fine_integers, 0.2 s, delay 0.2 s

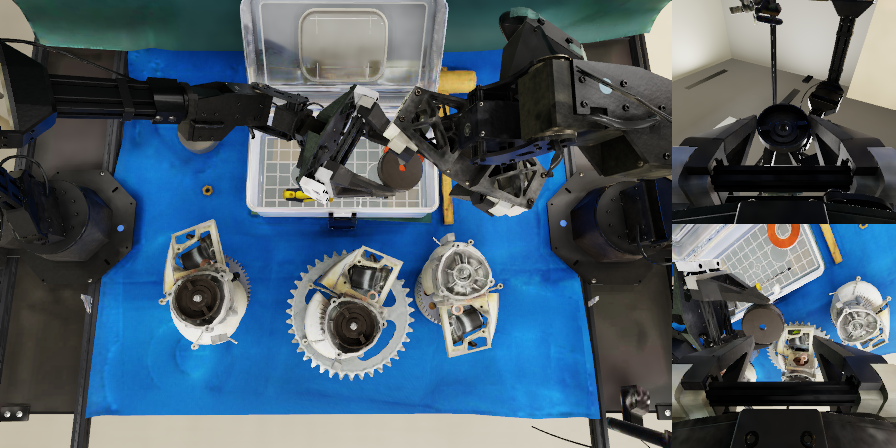R 3 -99 310, 10 16 -98, -49 -85 -19, 63. L 24 -62 261, -47 -87 12, 88 -48 -2, 52. Camera -156 9 784, 21 0 -98, 0 -100 0
313,-9889,31050,-28552,7665,-835,6258,2437,-6219,26054,14474,8802,-16545,5166

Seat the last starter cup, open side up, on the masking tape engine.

-1925,-14934,31751,-29431,4116,-2221,6280,2184,-6043,27619,14593,6959,-15363,1062
